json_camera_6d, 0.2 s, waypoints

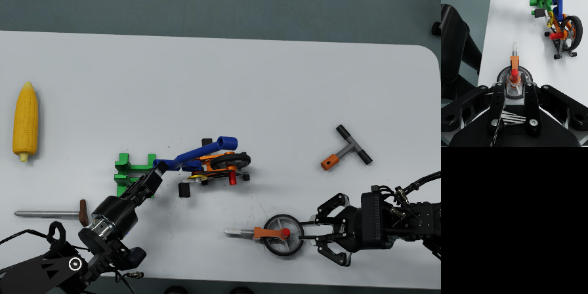R 167 164 935, -77 15 62, 6 -95 30, 23. L -126 45 978, 52 -63 57, -54 27 79, 23. Camera 1044, 0 -30 -95
{"right": {"position": [0.167, 0.164, 0.935], "rotation": [-0.640, -0.266, -0.721, 0.058, -0.952, 0.300], "gripper": 0.023}, "left": {"position": [-0.126, 0.045, 0.978], "rotation": [0.657, 0.726, 0.201, -0.544, 0.273, 0.793], "gripper": 0.023}}

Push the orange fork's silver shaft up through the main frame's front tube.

{"right": {"position": [0.155, 0.161, 0.925], "rotation": [-0.718, -0.221, -0.660, 0.097, -0.971, 0.220], "gripper": 0.023}, "left": {"position": [-0.126, 0.045, 0.978], "rotation": [0.657, 0.726, 0.201, -0.544, 0.273, 0.793], "gripper": 0.008}}
